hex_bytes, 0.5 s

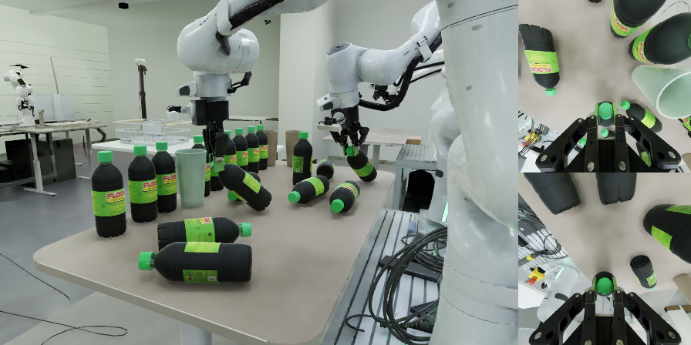R 312 186 1175, 22 95 24, -73 0 69, 31. L -108 177 875, 2 100 1, -41 0 91, 28. Camera 315, 0 22 98, 100 -1 0

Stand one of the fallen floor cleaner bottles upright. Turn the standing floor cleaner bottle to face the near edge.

4DB88478F905765AA3FFE59485970F85057CA4CFFA
